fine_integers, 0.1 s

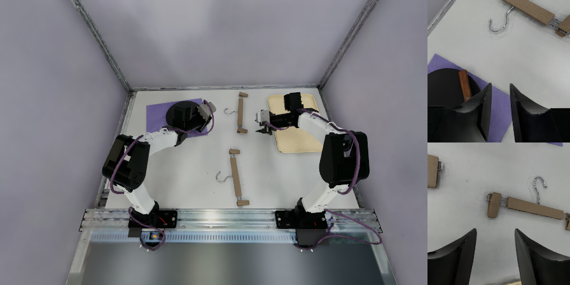R 395 -153 115, 21 83 -52, 91 3 41, 48. L 438 80 110, 65 -63 -42, -75 -61 -25, 23. Camera -109 21 864, 49 3 -87, 1 -100 -3
39500,-15340,11503,-14890,-19384,-12598,4836,43803,7994,11041,21249,-12229,15112,2317

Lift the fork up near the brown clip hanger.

39510,-15339,11513,-14881,-19395,-12605,4806,47046,12594,11604,22525,-9753,14395,3315
